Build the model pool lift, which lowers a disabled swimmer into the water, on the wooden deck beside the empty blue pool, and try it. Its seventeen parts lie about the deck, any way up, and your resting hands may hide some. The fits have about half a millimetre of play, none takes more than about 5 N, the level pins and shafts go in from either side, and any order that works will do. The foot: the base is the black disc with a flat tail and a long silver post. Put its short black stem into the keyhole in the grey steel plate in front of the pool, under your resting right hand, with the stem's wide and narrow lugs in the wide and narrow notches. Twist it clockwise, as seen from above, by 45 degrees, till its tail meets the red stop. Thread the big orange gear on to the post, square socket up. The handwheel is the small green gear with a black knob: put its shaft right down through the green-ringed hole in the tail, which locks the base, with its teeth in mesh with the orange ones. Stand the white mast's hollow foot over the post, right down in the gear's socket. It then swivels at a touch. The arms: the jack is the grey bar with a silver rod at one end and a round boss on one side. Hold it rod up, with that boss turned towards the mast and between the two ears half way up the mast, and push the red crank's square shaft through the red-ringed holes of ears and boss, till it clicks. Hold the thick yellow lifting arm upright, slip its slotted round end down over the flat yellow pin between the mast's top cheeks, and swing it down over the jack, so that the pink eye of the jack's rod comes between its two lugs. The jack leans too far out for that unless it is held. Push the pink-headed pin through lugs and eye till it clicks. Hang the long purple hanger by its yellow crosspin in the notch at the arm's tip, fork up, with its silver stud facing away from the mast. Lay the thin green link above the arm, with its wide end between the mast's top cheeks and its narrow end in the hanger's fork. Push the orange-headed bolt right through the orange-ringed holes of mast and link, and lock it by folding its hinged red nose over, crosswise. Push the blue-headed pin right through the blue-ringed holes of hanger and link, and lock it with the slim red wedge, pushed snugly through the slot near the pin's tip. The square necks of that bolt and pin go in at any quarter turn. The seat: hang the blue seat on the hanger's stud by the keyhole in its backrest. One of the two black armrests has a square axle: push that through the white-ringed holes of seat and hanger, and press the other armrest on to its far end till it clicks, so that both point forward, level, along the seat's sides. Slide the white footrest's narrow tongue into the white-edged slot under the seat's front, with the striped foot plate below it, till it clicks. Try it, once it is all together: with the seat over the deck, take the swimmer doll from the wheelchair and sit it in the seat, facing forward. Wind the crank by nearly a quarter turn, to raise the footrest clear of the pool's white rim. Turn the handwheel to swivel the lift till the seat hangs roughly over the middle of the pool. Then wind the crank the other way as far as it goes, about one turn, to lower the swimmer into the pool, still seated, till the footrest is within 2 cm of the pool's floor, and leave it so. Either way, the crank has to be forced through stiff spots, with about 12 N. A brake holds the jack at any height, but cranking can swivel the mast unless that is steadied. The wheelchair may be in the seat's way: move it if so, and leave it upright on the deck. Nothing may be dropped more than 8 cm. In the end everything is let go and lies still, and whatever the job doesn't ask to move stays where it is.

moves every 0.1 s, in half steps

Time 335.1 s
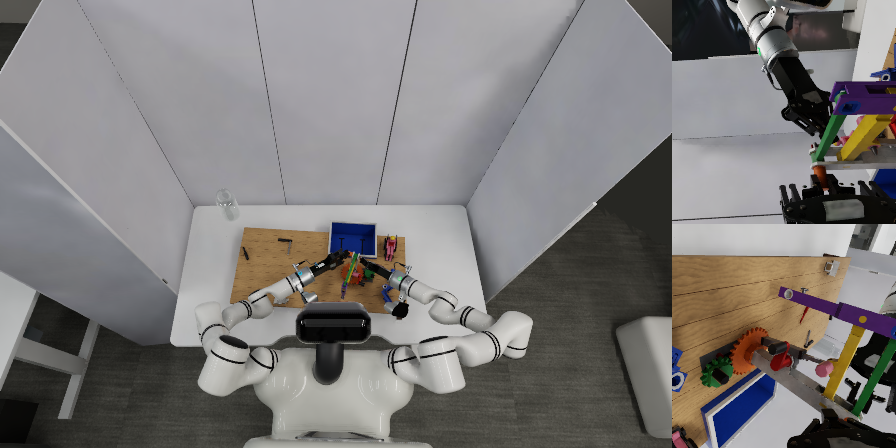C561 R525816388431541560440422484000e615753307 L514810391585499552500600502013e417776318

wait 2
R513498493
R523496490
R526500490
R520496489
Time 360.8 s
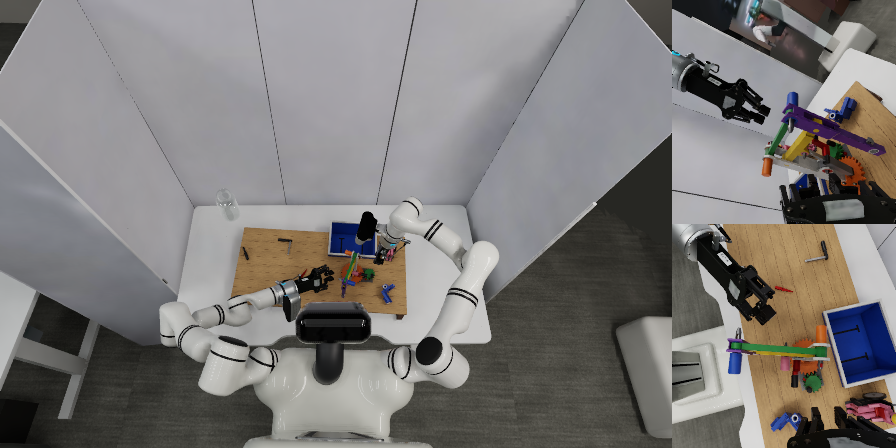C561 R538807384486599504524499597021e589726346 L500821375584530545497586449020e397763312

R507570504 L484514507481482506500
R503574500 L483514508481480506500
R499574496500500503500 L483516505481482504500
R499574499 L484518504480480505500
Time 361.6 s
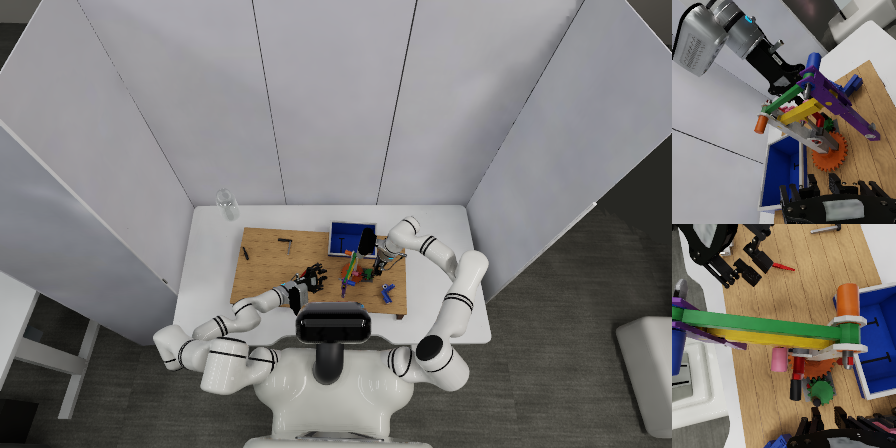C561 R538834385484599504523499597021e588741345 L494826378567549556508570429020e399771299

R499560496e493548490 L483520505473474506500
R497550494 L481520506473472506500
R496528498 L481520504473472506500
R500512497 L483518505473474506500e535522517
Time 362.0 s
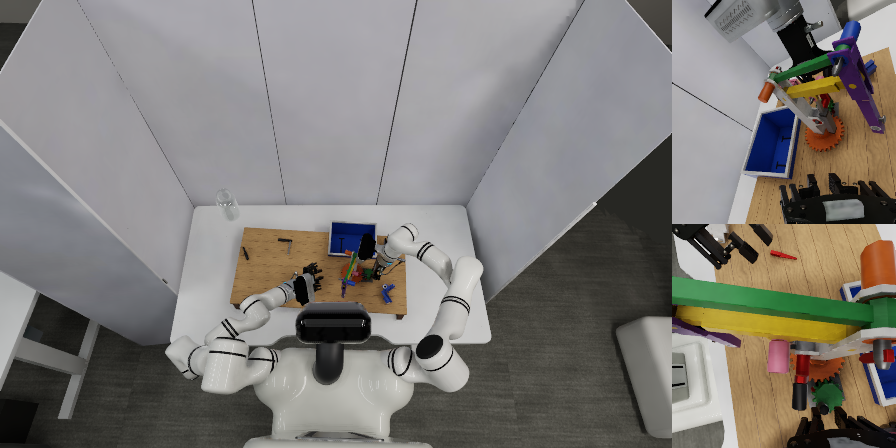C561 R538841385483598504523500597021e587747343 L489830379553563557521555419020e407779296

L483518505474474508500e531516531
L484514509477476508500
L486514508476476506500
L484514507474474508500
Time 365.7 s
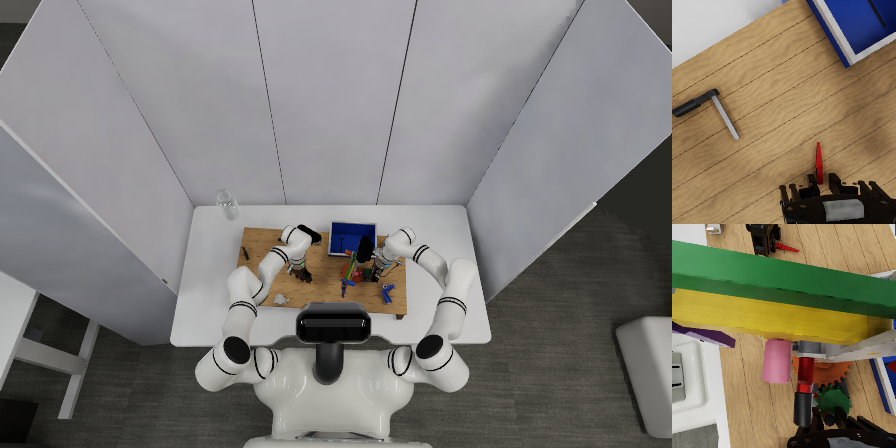C561 R537848385483598504522500598021e584751343 L471854384500600500585500448020e444763340

R499510501 L500512500e503492506
R500506500 L500508500e500490506
R501504501500500500492 L500504503500500500489
R501504501500500500492 L498504504500500500489
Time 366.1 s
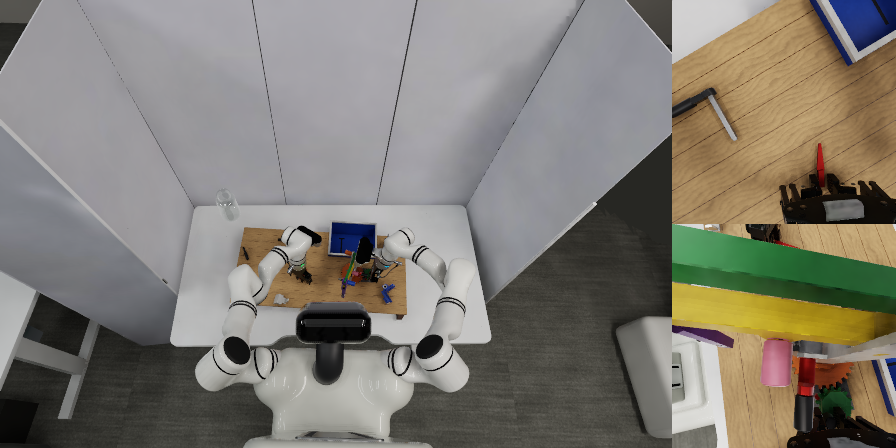C561 R537849385483598504522500598016e584751343 L470856384500600500585500448013e445762341

R501502501500500500481 L499504501500500500484
R501502501500500500486 L503502500500500500490
R501500501500500500488 L501500499500500500494
R500500500500500500488 L501500499500500500494
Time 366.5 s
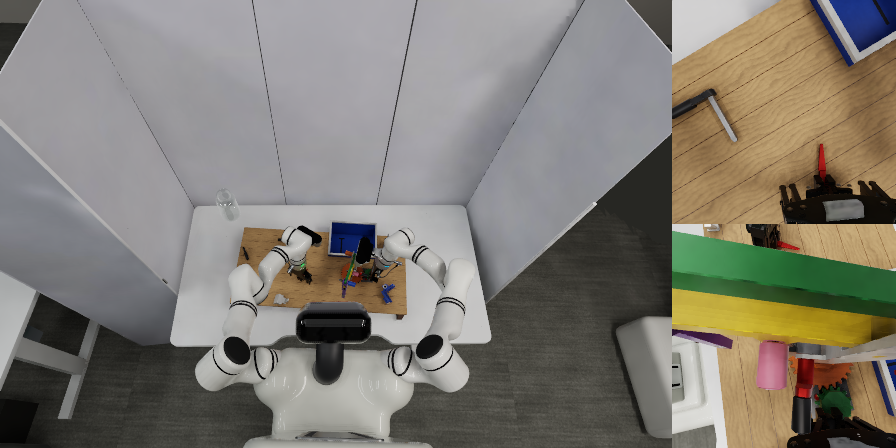C561 R537849386483598504522500598012e584752343 L471856385500600500585500448006e445762341

R500500500500500500488 L500500500500500500494
hold
hold
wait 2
R504500502
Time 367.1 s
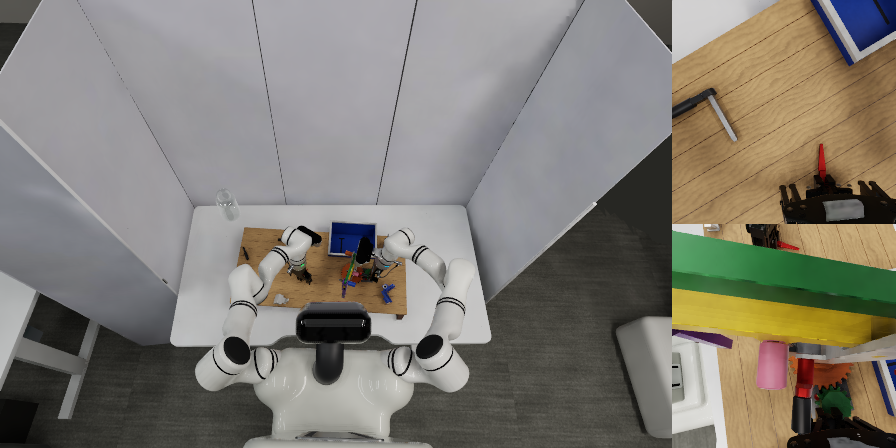C561 R537849386483598504522500598012e584752343 L470856384500600500585500448006e445762341

R506500503
R510500507
R512500510
R510500510
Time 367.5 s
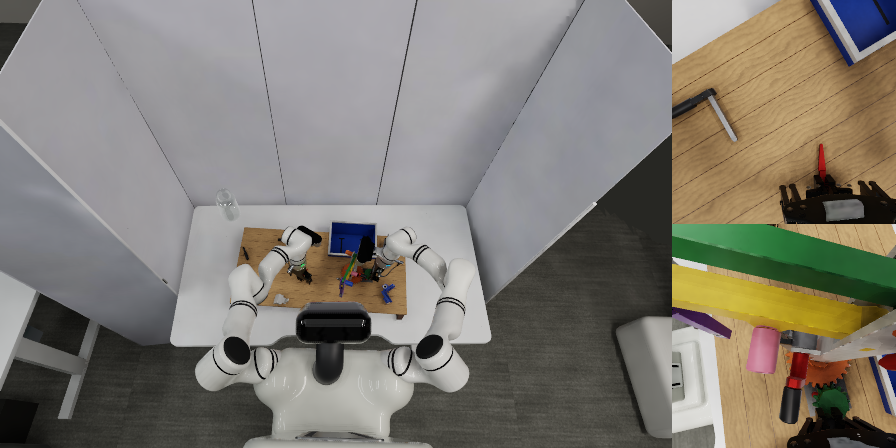C561 R538849386482598504522500598012e584752343 L471856385500600500585500448006e445762341

R508500512
R505500512
R504500510
R503500509
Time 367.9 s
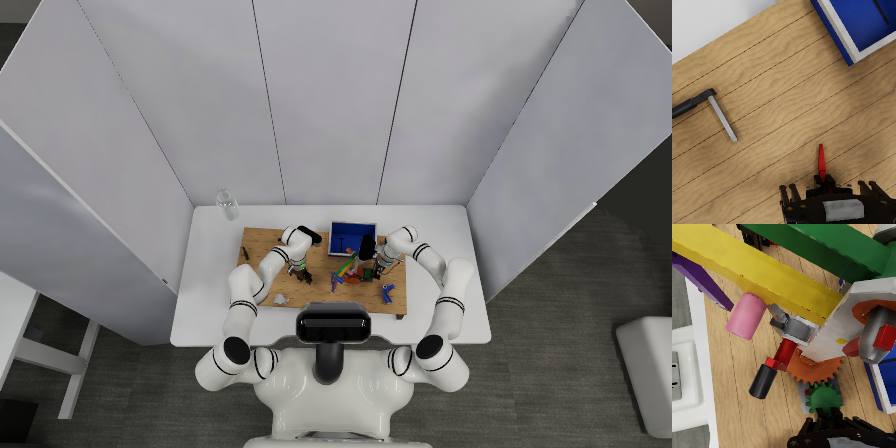C561 R539849388483598504522500598012e583751344 L471856385500600500585500448006e445762341

R501500507
R500500506
hold
hold
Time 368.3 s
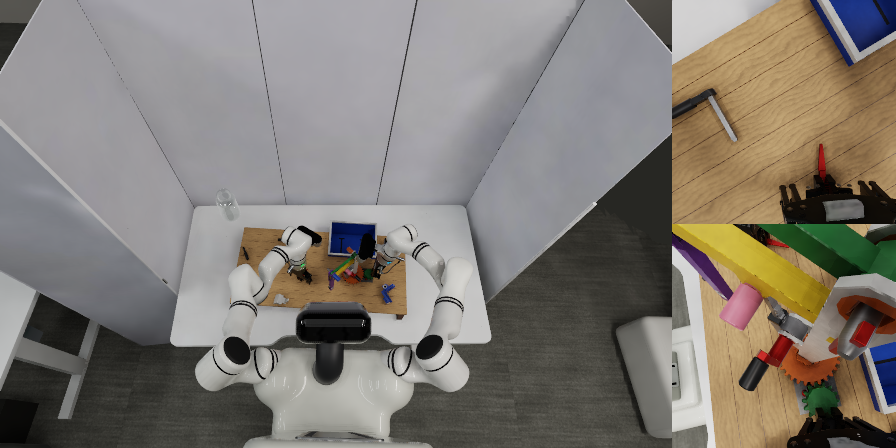C561 R539849389483598504522500598012e582751344 L471856385500600500585500448007e445762341

hold
hold
R500500500500500500514
R500500497500500500508
R500498497500500500506
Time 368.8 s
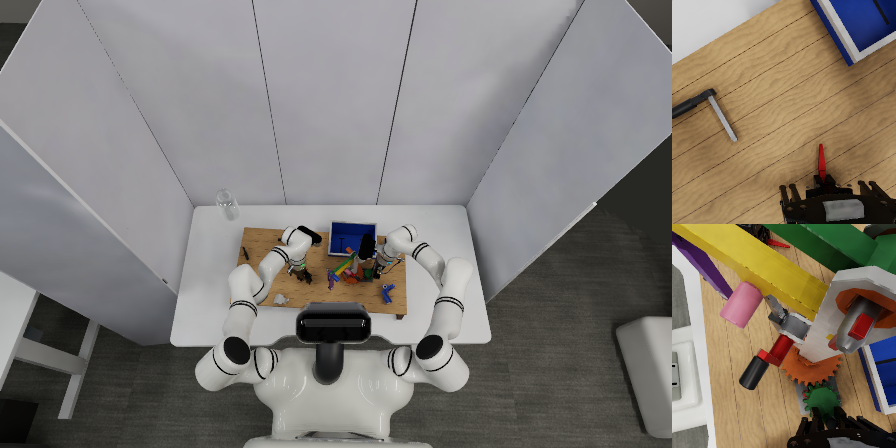C561 R539849389483598504522500598020e582751344 L471856385500600500585500448007e445762341

R501496499
R504496502
hold
hold
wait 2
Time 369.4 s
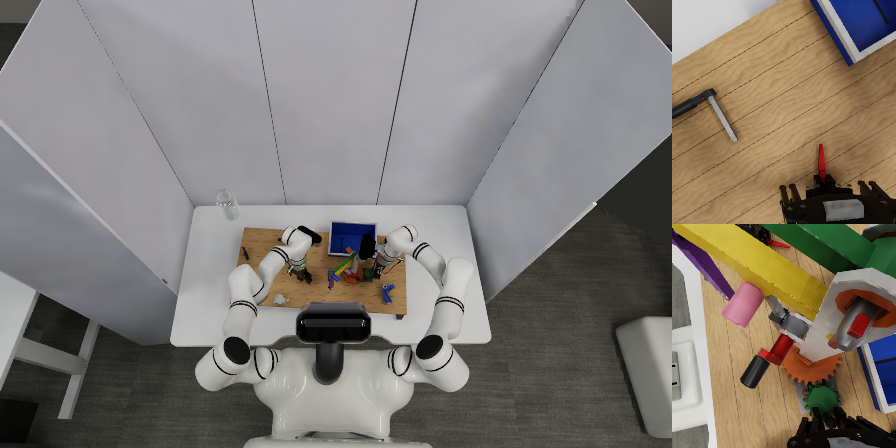C561 R539849389483598504522500598020e583751344 L471856385500600500585500448007e445761341

R504478499 L501470499499498499494
R506456497 L503438497497496497494
R495434483506502503500 L504436496490484490494
R483422467513502505500 L509450492484474482494
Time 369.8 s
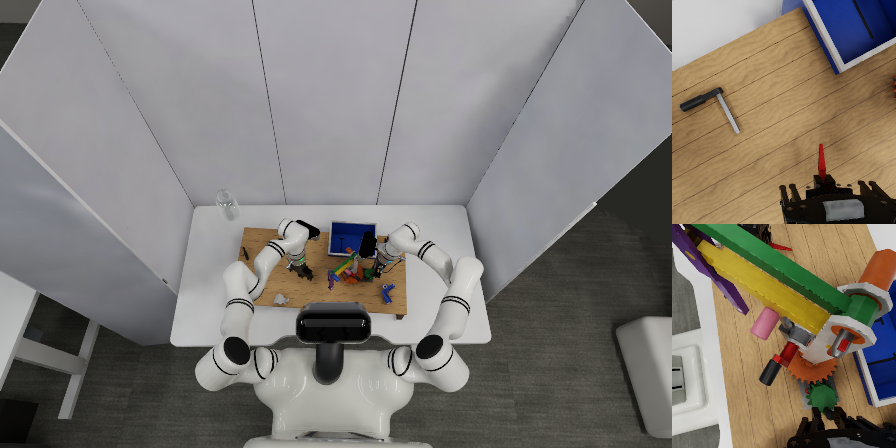C561 R537839386481598506524498597020e588746343 L472846384506600495589493454007e442759343

R482430460515498505500 L513460493484474482494
R486440464514500503500 L514468495486478485494
R484448468511500503500 L512472495488482487494
R483448470511500503500e525490485 L513468493488478484494
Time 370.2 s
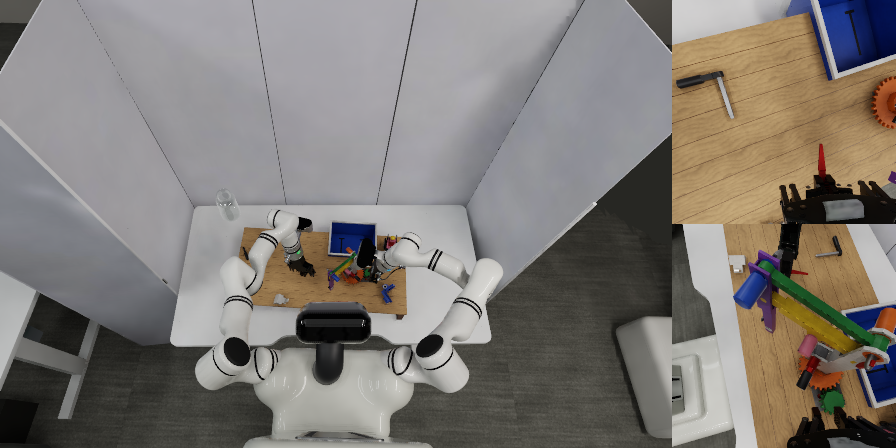C561 R533826378478596515524491596020e597741339 L475839382518598487593479470007e441754345

R483448467511502503500e522492485 L516462493485474481494
R484458468511500503500 L514462492482472481494e487476509
R487466477510498502500 L516460493482472481494
R495480488 L519458494484472480494
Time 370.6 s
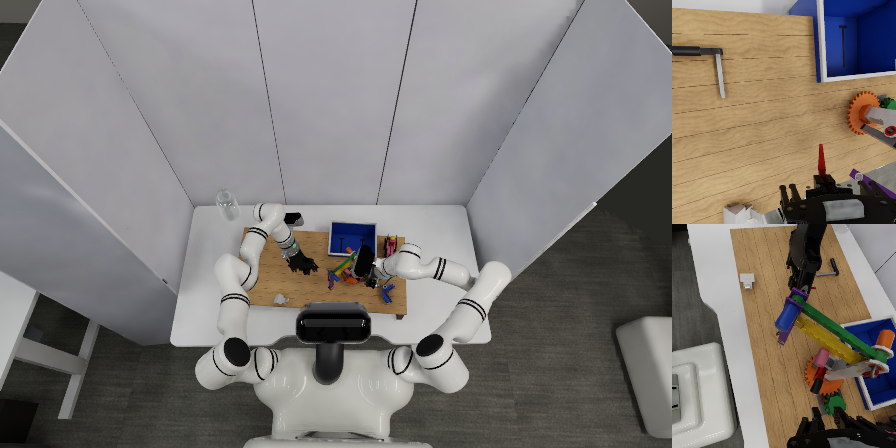C561 R530819372476595521525485596020e600739338 L479831381535592481593463492007e438751346

R499492499 L517458492481472480494
L514460492481472480494e482494501
L516458493484472480494
L516460491482472478494
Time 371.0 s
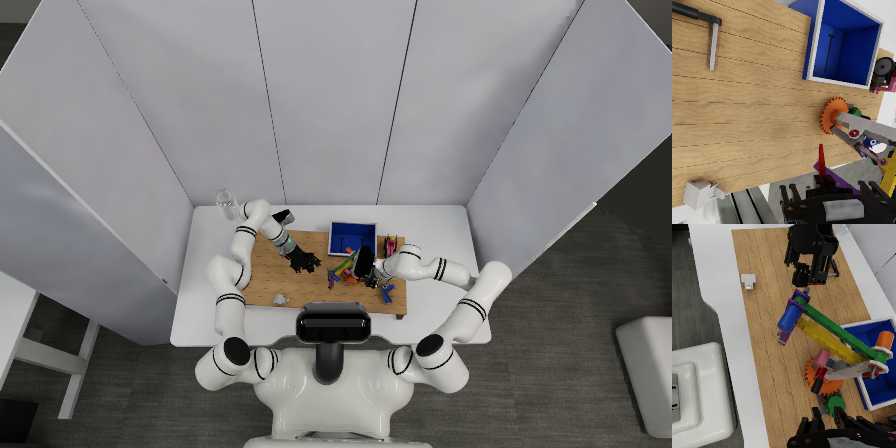C561 R530818372476595522525485596020e600739338 L483823379552583479585450516007e433751345

L513464491481472480494
L516462493482474481494
L516460491484474480494
L516460491482472478494
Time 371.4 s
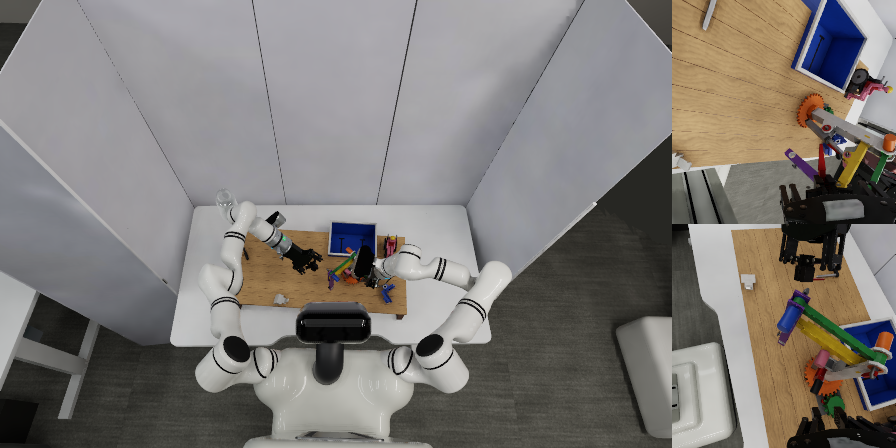C561 R530818372476595522525484596020e600739338 L487814378568571481572442539007e427755342

L513464491481472480494
L516464491481474480494
L517462489482474478494
L515462489484472480494
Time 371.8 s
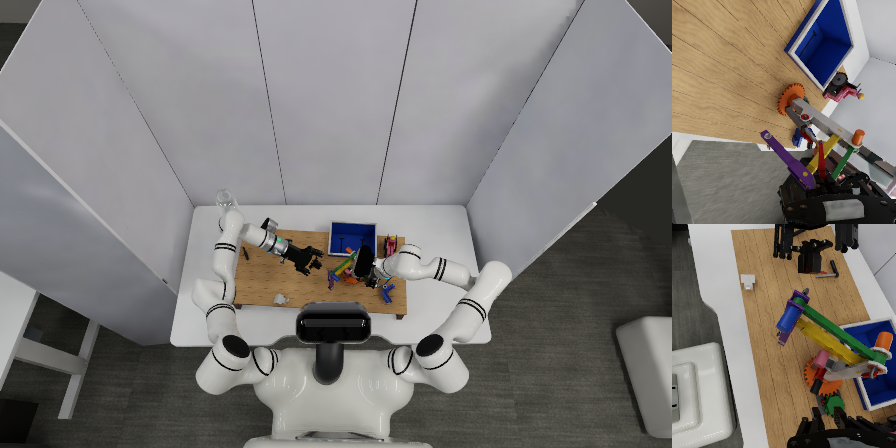C561 R530818372476595522525484596020e600739338 L491806376580558487553439559007e422763335

L515464489482472481494
L516464491481472480494
L516464493482472478494
L514466495482472478494
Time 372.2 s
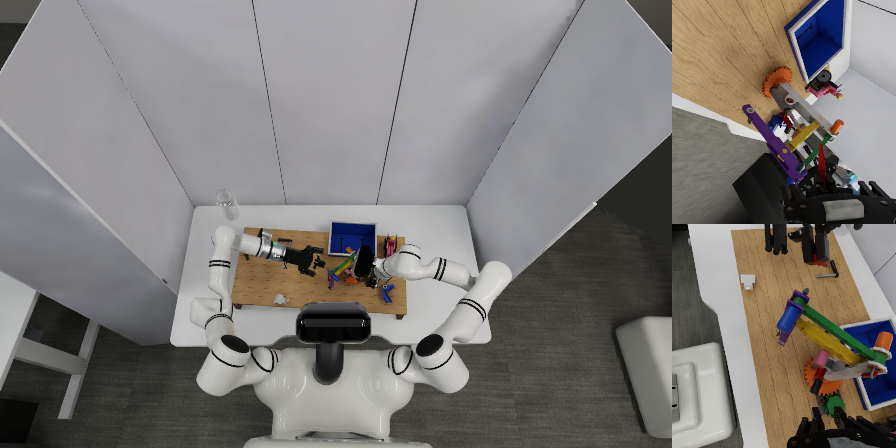C561 R530818372476595522525484596020e600739338 L494798375589545498531442576007e420772326

L514468495482472478494
L513472493484472480494
L512474495484472480494
L510478496482472478494
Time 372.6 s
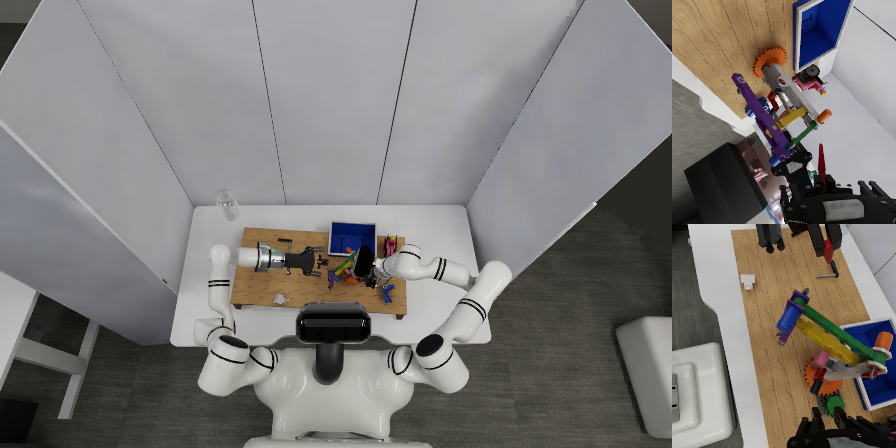C561 R530818372476595522525484596020e600739338 L497792374594532512506449586007e422781315

L509480497482472478494
L506484497481472480494
L504486499481472480494e510526431
L503490500481470480494e507520425
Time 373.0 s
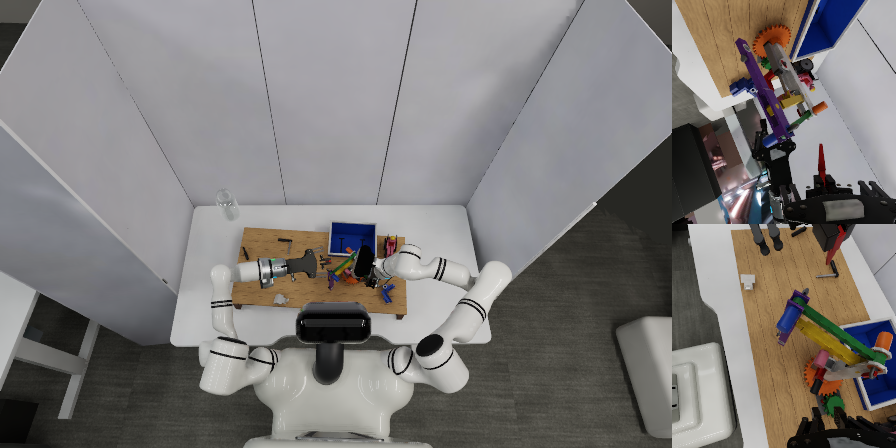C561 R530818372476595522525484596020e600739338 L499788374594520527482462591007e427787302

L501492501482470478494
L500496500484470480494
L499500501481472480494e527510426
L497504503481472480494e522504427
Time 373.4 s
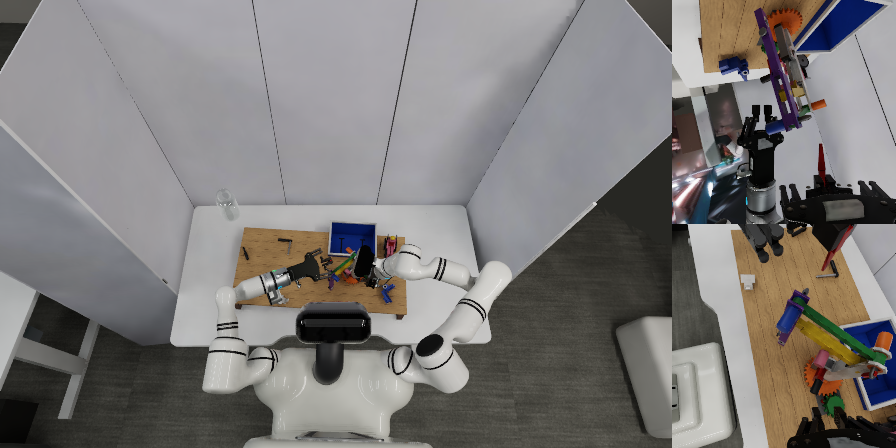C561 R530818372476595522525484596020e600739338 L500787374589511543460478589007e433790287

L493506504481470480494
L496504504481470480494
L497504503481470480494e514490427
L493506504482470481494e505484427
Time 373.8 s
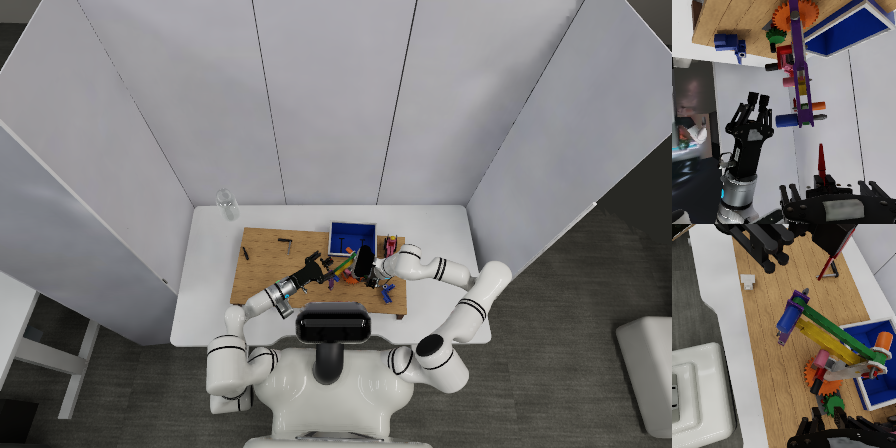C561 R530818372476595522525484596020e600739338 L500787374580505560441496580006e438789273

L489510502482470481494
L490512501488480487494
L494512503495490494494e487492480
L496514501497496497494e471494492
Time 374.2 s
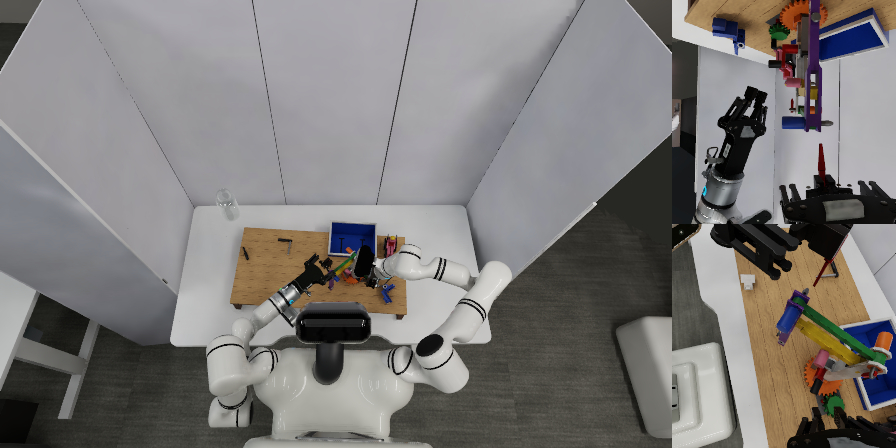C561 R530818372476595522525484596020e600739338 L499789374573503568432506573007e439787265

L496516498496498498494
L499514499497496497494
L500512500
L499506501e475496499
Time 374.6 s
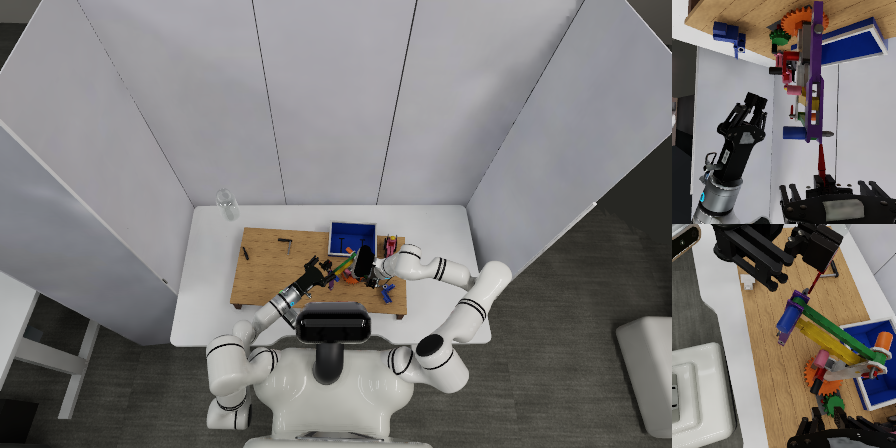C561 R530818372476595522525484596020e600739338 L499792374572503570430508571007e438786264

Le469496502
L499502499
L499500499
hold
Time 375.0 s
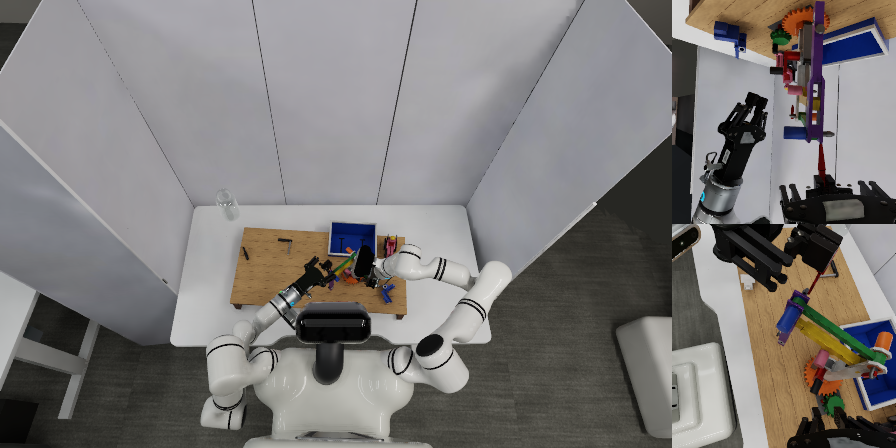C561 R530818372476595522525484596020e600739338 L499792374572503569431508571007e435786264

hold
hold
hold
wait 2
L497502497499500499494
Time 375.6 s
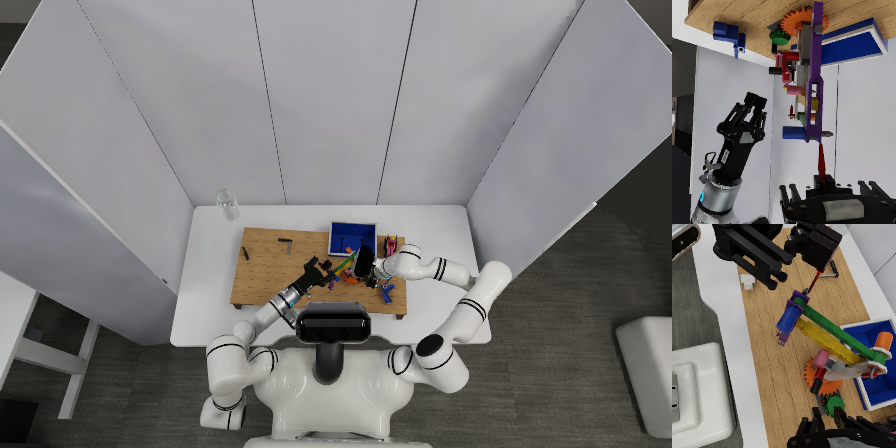C561 R530818372476595522525484596020e600739338 L498792374572503570430508571007e434786263

L493504496496498498494
L493506496e472492496
L497504497e472494499
hold
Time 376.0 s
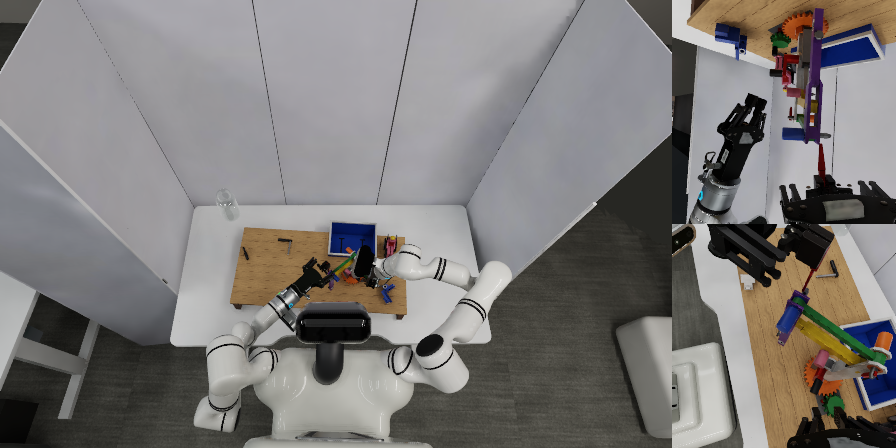C561 R530818372476595522525484596020e600739338 L497792373571504570430510570007e431785263

hold
hold
L501500501500500497494
L501502501
L499506501
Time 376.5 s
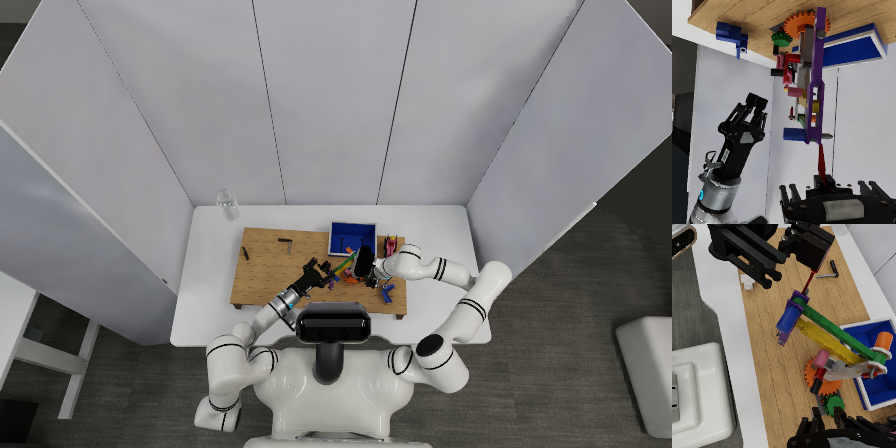C561 R530818372476595522525484596020e600739338 L498793373571503570430511570007e431785263

L499506501e472496505
L500506500e466494504
L500508500
L500508500
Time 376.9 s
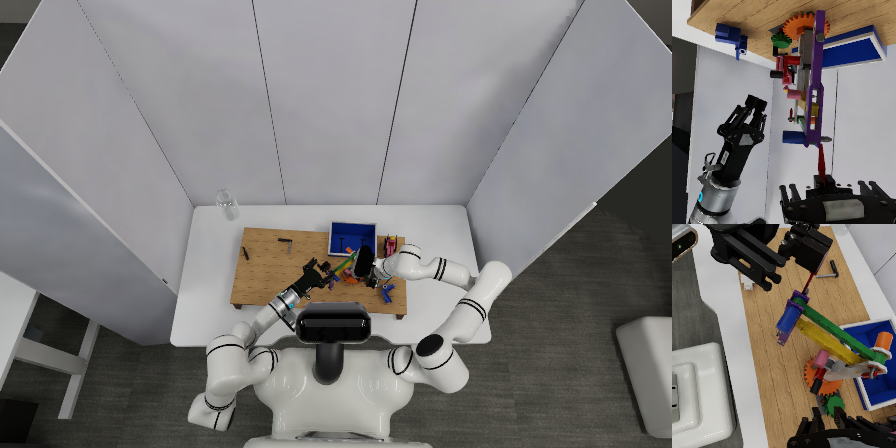C561 R530818372476595522525484596020e600739338 L498793373571503570430511570007e427784264

L500508500
L501508499e484496504
L500508500e481496504
L500512500
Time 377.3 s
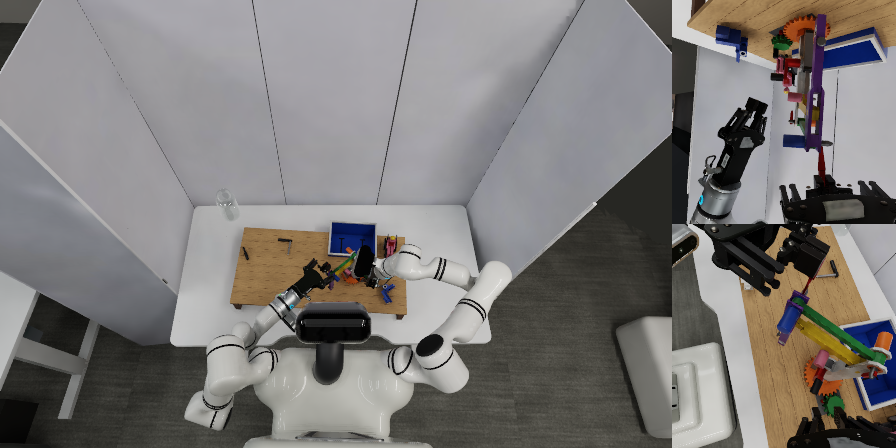C561 R530818372476595522525484596020e600739338 L498795373571503570430511570007e425784264

L500514500
L500508500
hold
Le490498501
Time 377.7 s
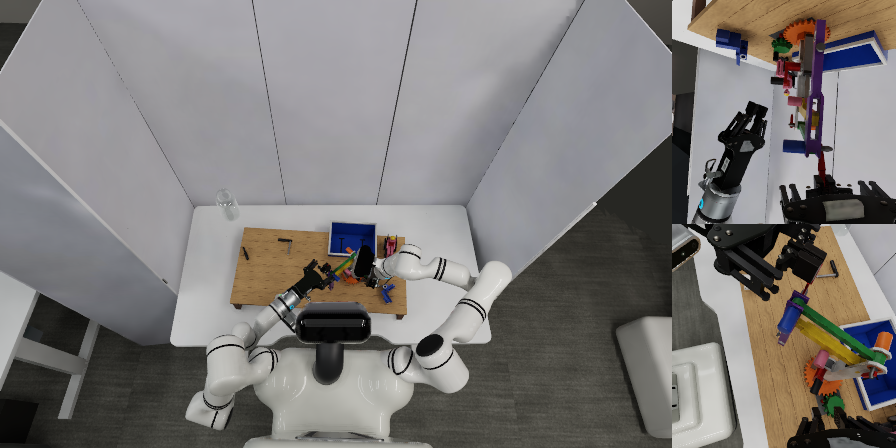C561 R530818372476595522525484596020e600739338 L498796373571503570430511570007e426784264

Le490498501
hold
hold
L500506500
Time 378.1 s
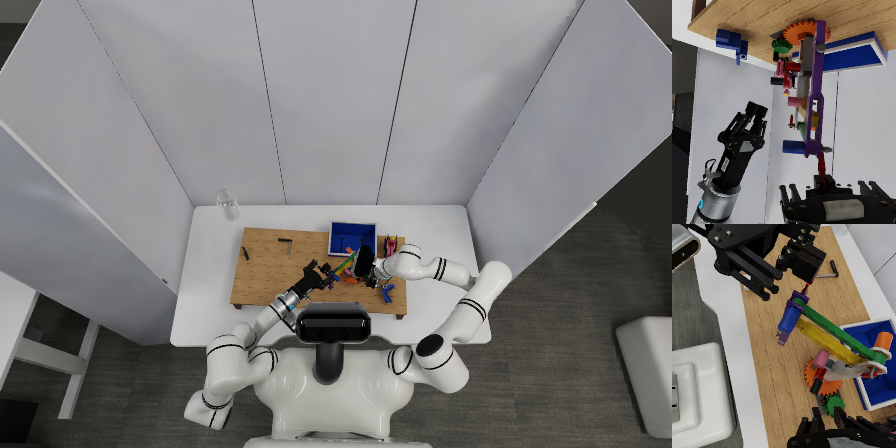C561 R530818372476595522525484596020e600739338 L498796373571503570430511570007e425784265

L501510499
L501508499
L500506500
L499506501
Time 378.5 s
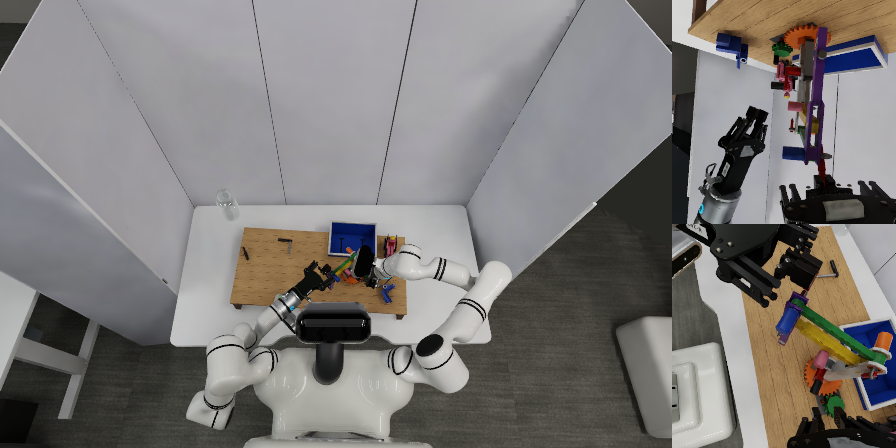C561 R530818372476595522525484596020e600739338 L498798373571503570430511570007e426784265

L499506501e484496504
L500504500e483496505
L499506499
L500508500
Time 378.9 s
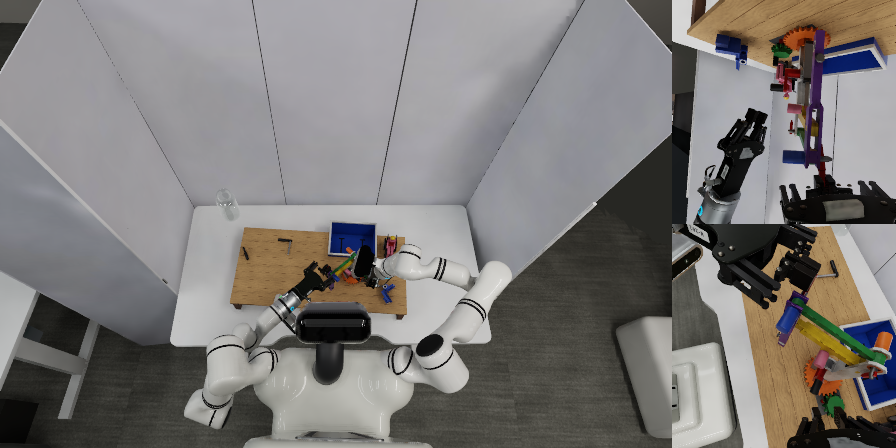C561 R530818372476595522525484596020e600739338 L498799373571503570430511570007e425784265

L501506499
L500504500
L500506500
L500508500e487498504
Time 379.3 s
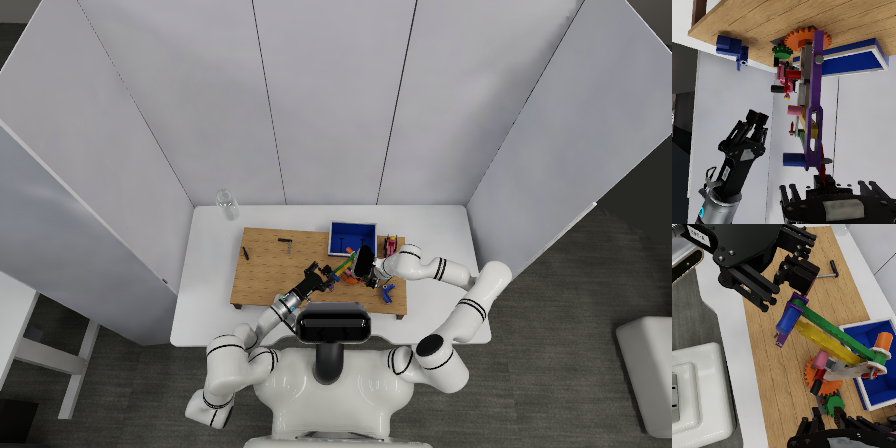C561 R530818372476595522525484596020e600739338 L498800373571503570430511571007e425784265

L499508499e484496504
L497508500
L497508500
L497508500
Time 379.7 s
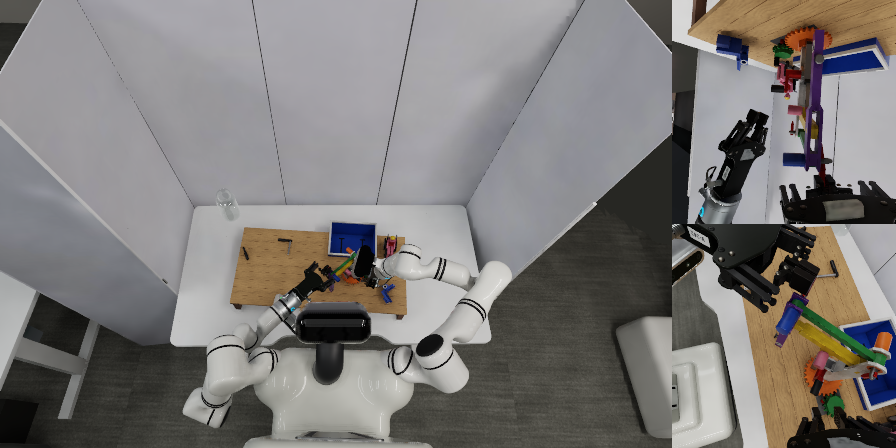C561 R530818372476595522525484596020e600739338 L498800373571502570430511571007e424784266

L497508500
L499506501
L500500500
L500500500
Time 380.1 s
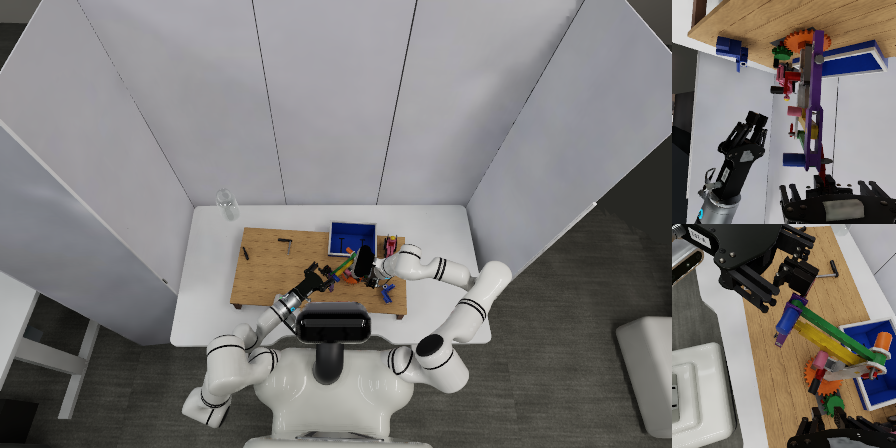C561 R530818372476595522525484596020e600739338 L498800373571503570430511570007e423784266

hold
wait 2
L500498500500500500514
L500496500500500500508
L499494499501500499505
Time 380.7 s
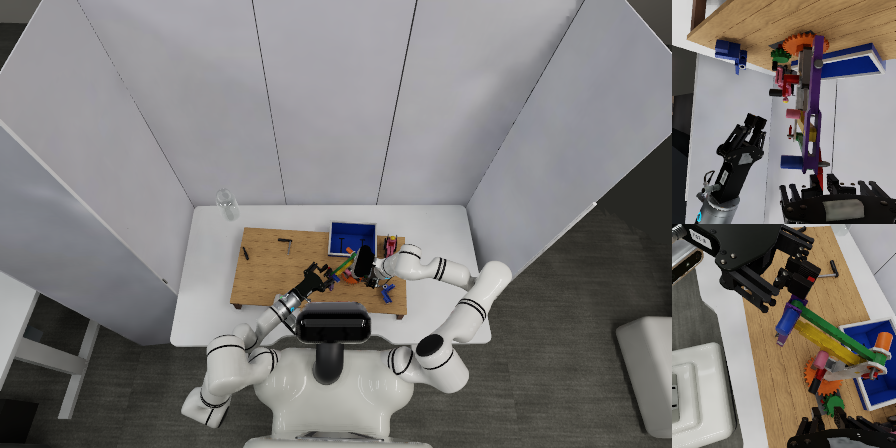C561 R530818372476595522525484596020e600739338 L498801373571504570430511570015e423784266

L500490497
L499492499
L500492500e491498503
L501492499e490498504
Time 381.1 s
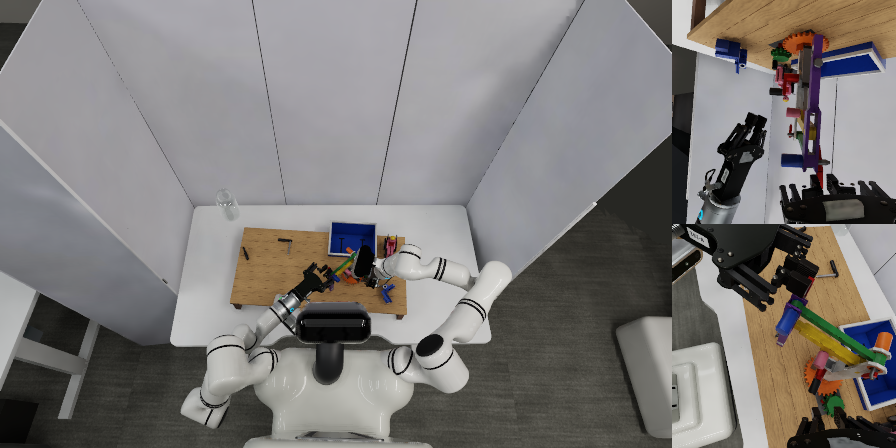C561 R530818372476595522525484596020e600739338 L497801373571504571429511570014e422783266

L503492500
L503492500
R507502510494516497500 L488494487
R513502520489530497500 L474496472
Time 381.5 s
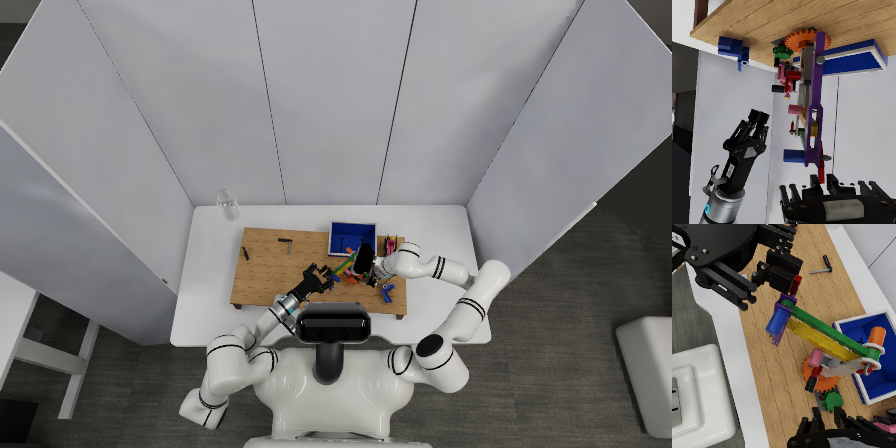C561 R531818374479595521533487594020e598739339 L496800371571502570430511571014e422783264

R512502522487534495500 L466500469
R510504523487536495500 L467498471
R509510522486534494500 L481500482
R512516522486534494500 L495500494
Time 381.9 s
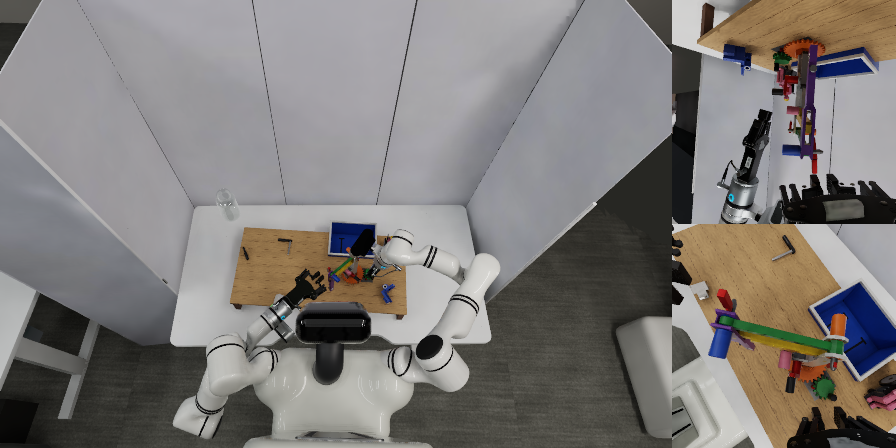C561 R534820379488598517556493583020e592739343 L491800366571503570430511570014e420780259

R511528520487534495500 L500498500
R511538520487534495500
R511548520486534494500
R509554522487532495500
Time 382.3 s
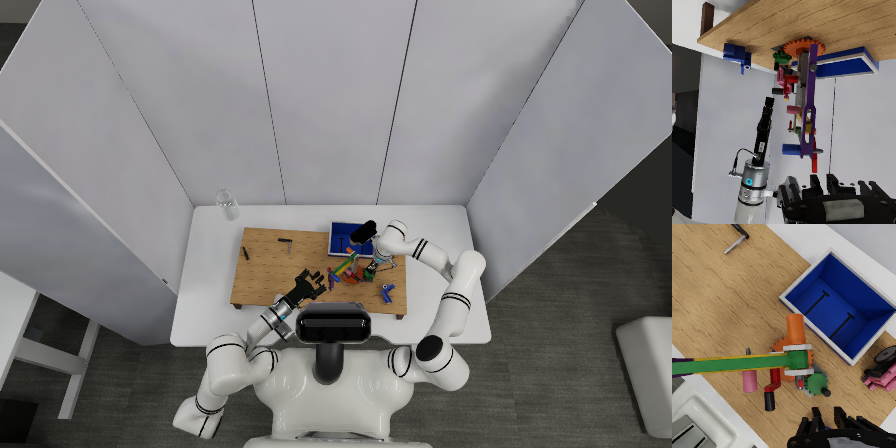C561 R537828384495599510575497566020e585742346 L491799366571503570430511570014e420780259

R504536510492518497500e472528505
R501530507493516498500e474526502
R503536509493518498500
R505536509493518498500
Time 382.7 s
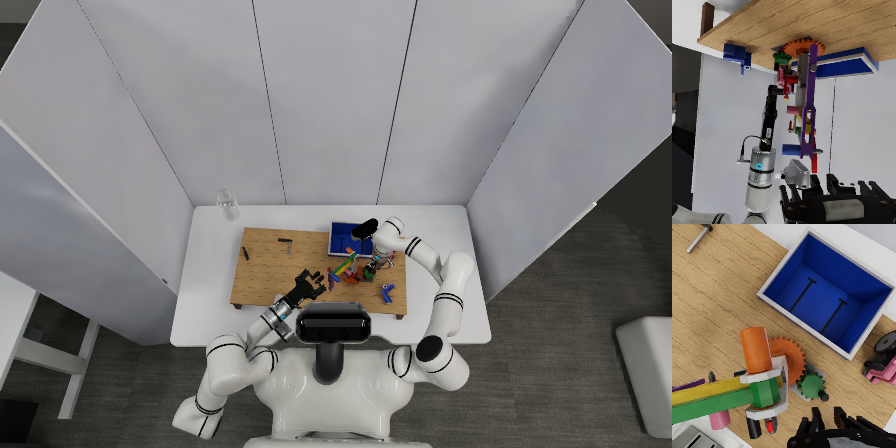C561 R539835386498600505583499555020e580746347 L491799366571503570430511570014e420780259

R500528508494514500500
R498516504496506498500
R497512503497504500500
R500514503497506500500
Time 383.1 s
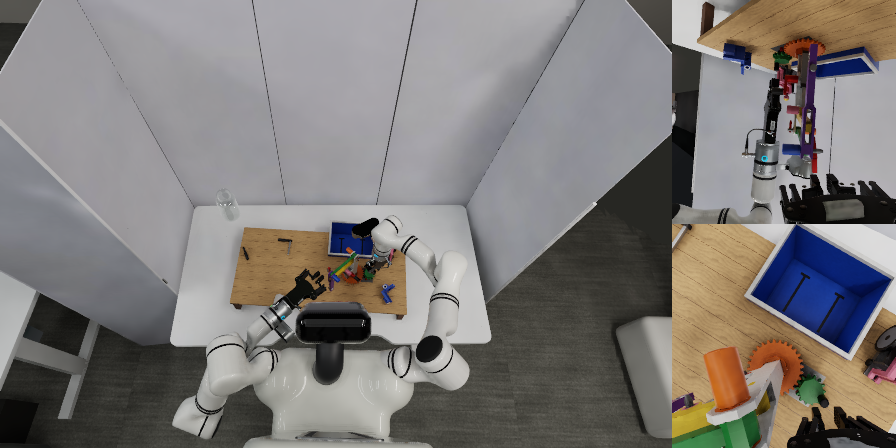C561 R539838387499600502587500550020e576748348 L491799366571503570430511570014e420780260

R501514504499508499500 Le490496504
R497512503499506499500 Le489496502
R498512504497504500500
R501512504497504500500
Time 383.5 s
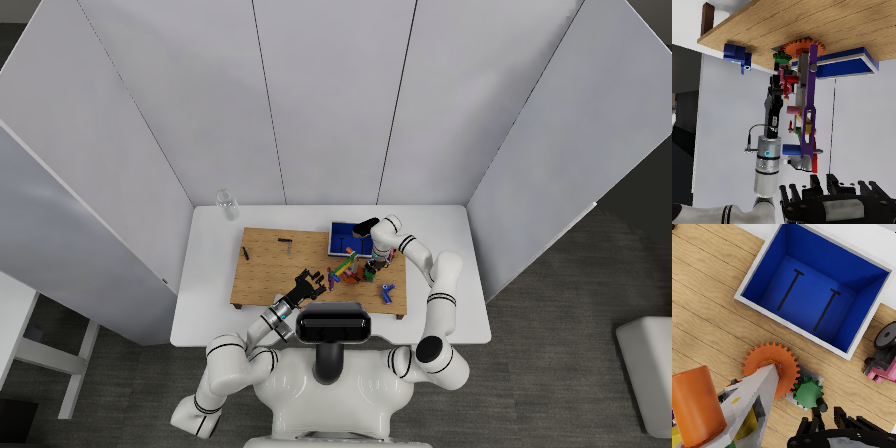C561 R540841388500600501589500546020e574749348 L491799366571503570430511570014e419779260

R500512503497506500500
R496508501
R494502500
R494500500
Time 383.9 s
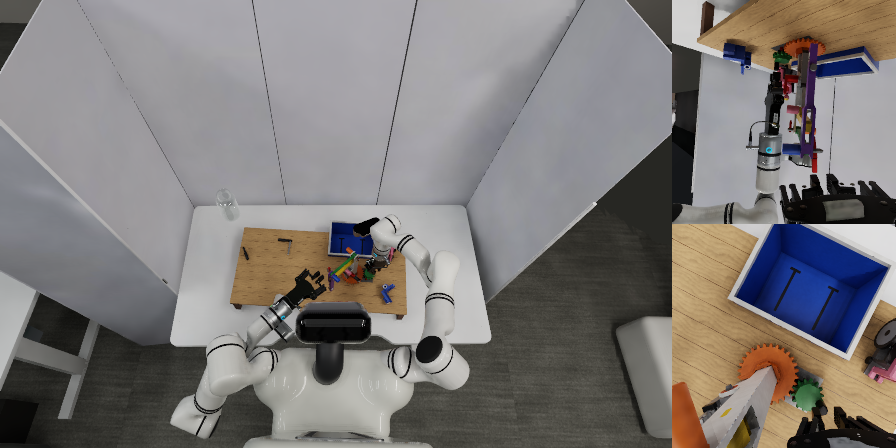C561 R540842389500600500590500544020e572749348 L491799366571503570430511570014e419779260

hold
hold
R497512500
R497520500500502500500
R499520499
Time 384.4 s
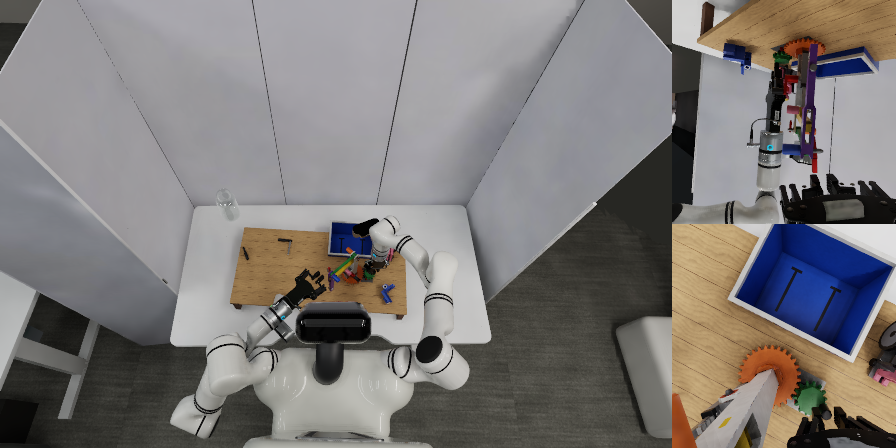C561 R539844389500600500590500544020e571750348 L491799366571503570430511570014e419779260

R500518500
R500516500
R501514499
R501510499
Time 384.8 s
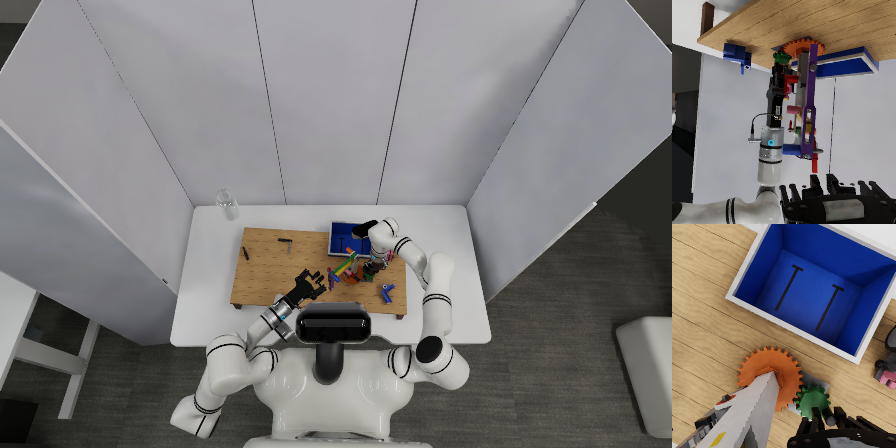C561 R539847389500600500590500543020e570751348 L491799366571503570430511570014e419779260

R504512499
R503512500
R501512499
R501508499500500500493
